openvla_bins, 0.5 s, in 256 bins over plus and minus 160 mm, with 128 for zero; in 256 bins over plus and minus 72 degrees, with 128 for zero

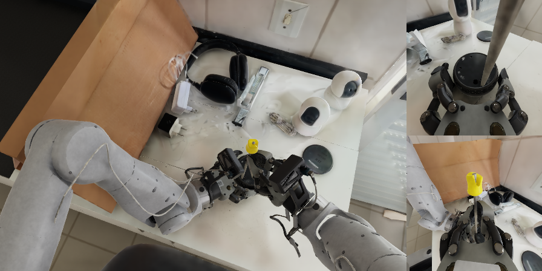R 101 45 726, -68 -65 35, 73 -62 28, 5. L 127 97 913, 85 -32 41, 47 81 -35, 103. Camera 904, 0 -40 -92

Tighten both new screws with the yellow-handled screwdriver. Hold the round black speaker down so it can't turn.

128 129 130 128 117 102 0 128 128 128 128 128 128 130
